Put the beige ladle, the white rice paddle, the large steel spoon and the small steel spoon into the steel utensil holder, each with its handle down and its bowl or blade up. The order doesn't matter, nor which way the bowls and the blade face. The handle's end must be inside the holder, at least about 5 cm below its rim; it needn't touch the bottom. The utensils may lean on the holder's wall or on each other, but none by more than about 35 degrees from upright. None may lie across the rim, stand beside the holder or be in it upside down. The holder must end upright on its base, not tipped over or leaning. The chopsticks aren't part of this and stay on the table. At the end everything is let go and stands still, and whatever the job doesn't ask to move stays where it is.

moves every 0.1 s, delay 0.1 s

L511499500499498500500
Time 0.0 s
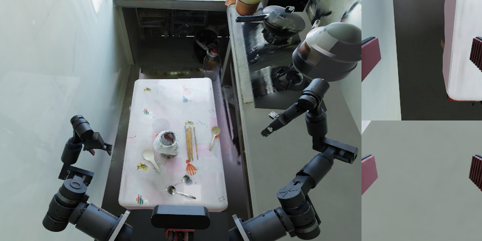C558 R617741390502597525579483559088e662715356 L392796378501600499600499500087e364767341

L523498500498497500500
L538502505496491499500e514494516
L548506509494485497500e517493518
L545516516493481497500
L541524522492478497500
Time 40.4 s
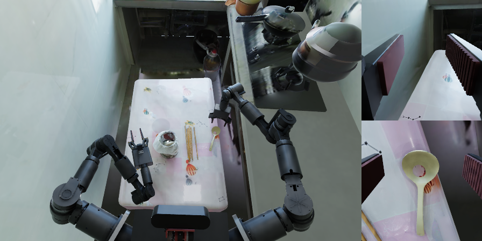C558 R569819444504599511595500468078e612715370 L439776408470505595595506530045e413739369

R500506499
hold
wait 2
R498512498500501500500
R496525496500502500500
R496533495
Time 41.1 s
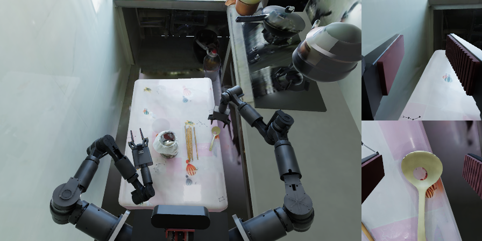C558 R568824444504599512595500467078e611718370 L439776408470505595595506530045e413739369

R497534496
R499526497
R499518498
R499509500500500500495
R499503500500501501495
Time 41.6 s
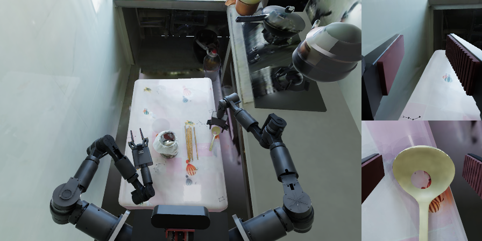C558 R567837443504599512594500467078e607725369 L439776408470505595595506530045e413739369

R500500500500500501495
R501500500500500500491
R500500500500500500491
R500500500500500500491
R501500500500500500491
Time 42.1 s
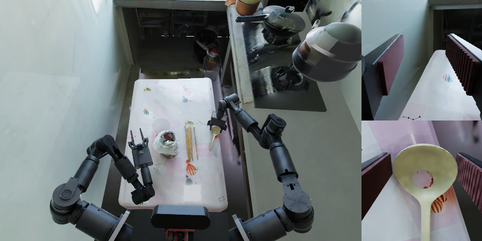C558 R566837443504599512594500467064e607725369 L439776408470505595595506530045e413739369

R500500500500500500491
R500499500500500500491
R500500500500500500495
R500500500500500500495
R500500500500500500495
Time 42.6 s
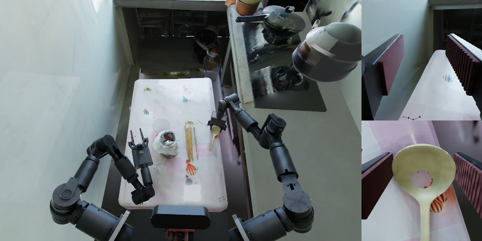C558 R566837443504599512594500467060e607725369 L439776408470505595595506530045e413739369

R500500500500500500506
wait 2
R499488499
R498477499
R491459495503498500500
R484447490505497500500
R477444485510492500500
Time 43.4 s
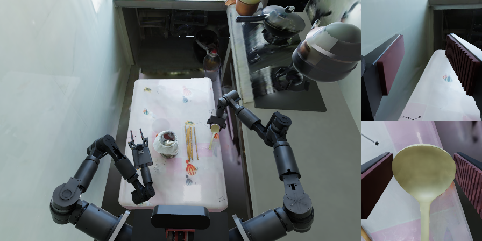C558 R563826441503599514594502467060e613720370 L439776408470505595595506530045e413739369

R471443481514490500500
R466447476515487500500
R464450476516487500500
R460453473517487500500
R459456473518487500500
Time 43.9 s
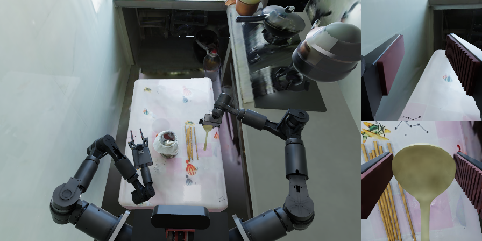C558 R546799430498592538598508484060e622706370 L439776408470505595595506530045e413739369

R456457472519486500500
R455459470519485500500
R454460470519485500500
R453461469519486500500
R452464469520486500500
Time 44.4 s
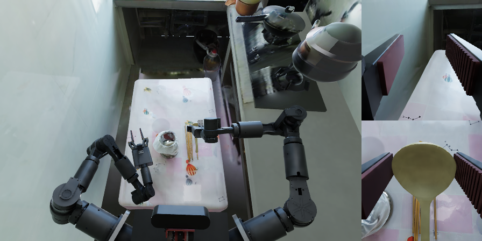C558 R525777416487574565599509510060e614697370 L439776408470505595595506530045e413739369

R450464468520485500500
R451466467520485500500
R451466467521485500500
R452469468521485500500e454486487
R455472471520486501500e457486485
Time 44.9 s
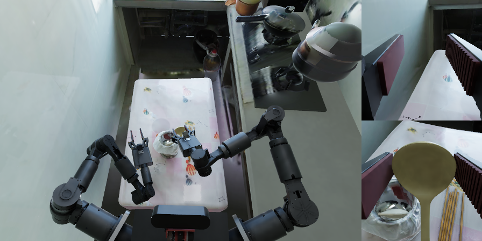C558 R500759402468547583593499536060e594693368 L439776408470505595595506530045e413739369

R466478479516489500500
R476486485511492500500
R488493493506496500500
R497498498
hold
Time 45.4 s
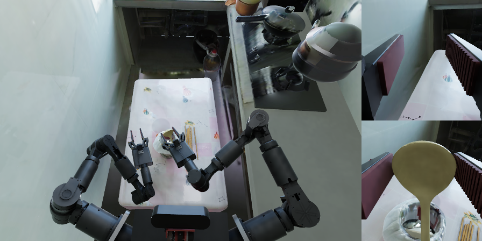C558 R487752394456529585587490548060e581690364 L439776408470505595595506530045e413739369

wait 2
R495498512502500501500
R489497523505500503500
R486495534512500508500
R484494540518501511500
R488504531517500508500
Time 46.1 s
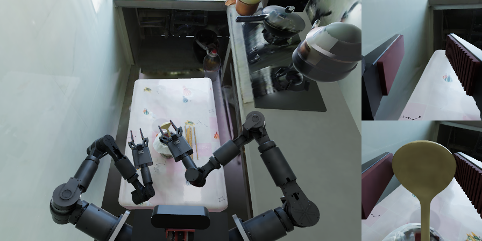C558 R483748406455514588588492546060e580694364 L439776408470505595595506530045e413739369

R491511521513500507500
R497522508509500505500
R502531497508500504500
R503543493506500503500
R503550494504500501500
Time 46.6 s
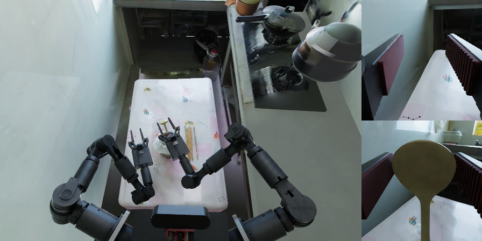C558 R480757412455490589589493545060e574713362 L439776408470505595595506530045e413739369

R502553497
R501552500
R500547500e505543488
R500540500e508540488
R501529501
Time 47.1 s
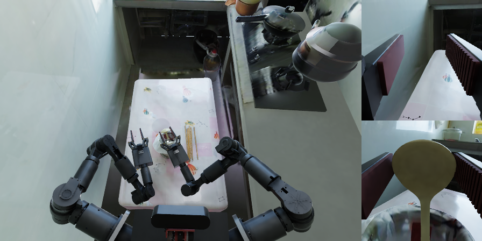C558 R481781412455487588589492544060e571734356 L439776408470505595595506530045e413739369

R501520500
R500510499500500500514
R500503499500500500507e504506499
R500500500500500500505e504503501
hold
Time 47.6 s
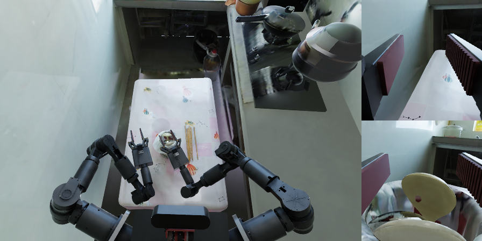C558 R481788412455487588589492544068e572741353 L439776408470505595595506530045e413739369

hold
hold
hold
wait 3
R501488497
R503476493
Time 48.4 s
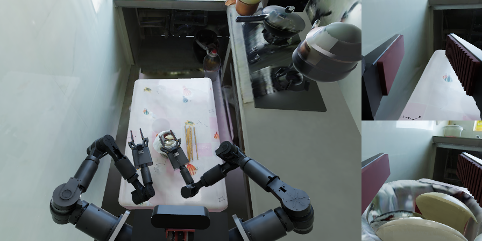C558 R481788411455488588589492545068e573740354 L439776408470505595595506530045e413739369

R511470480490500495500
R518470469479500490500e524446532
R519472465474500488500e527443528
R519479466474500488500
R513487477480500491500
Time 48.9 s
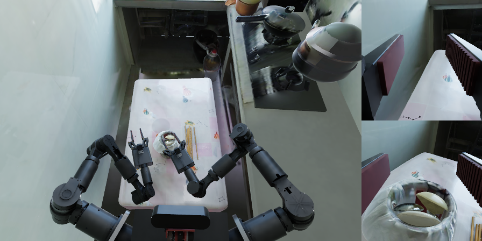C558 R488777397456522587588491547068e581721364 L439776408470505595595506530045e413739369

R507492487486500494500
R504496496493500497500
R501498499e500491501
Re498494500
hold
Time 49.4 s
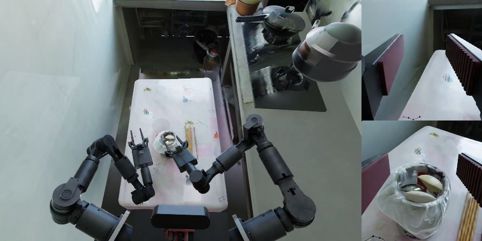C558 R491774392458539582587493548068e586710367 L439776408470505595595506530045e413739369

hold
hold
hold
hold
hold
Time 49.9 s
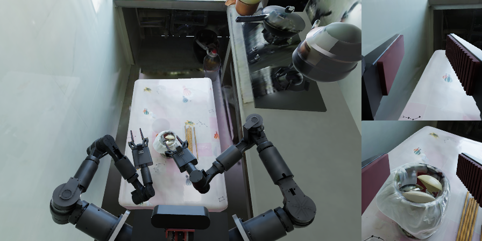C558 R491774393458539582587493548068e586710367 L439776408470505595595506530045e413739369

hold
hold
hold
hold
hold
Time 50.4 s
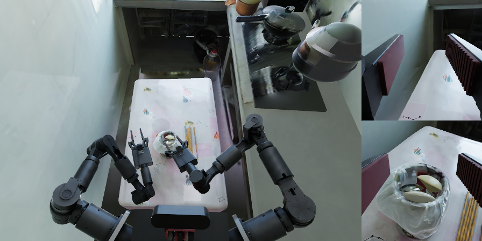C558 R491774393458539582587493548068e586710367 L439776408470505595595506530045e413739369

hold
hold
hold
hold
hold
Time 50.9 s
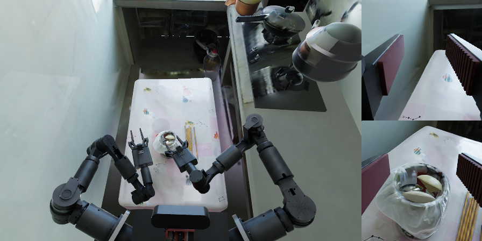C558 R491774393458539582587493548068e586710367 L439776408470505595595506530045e413739369

done
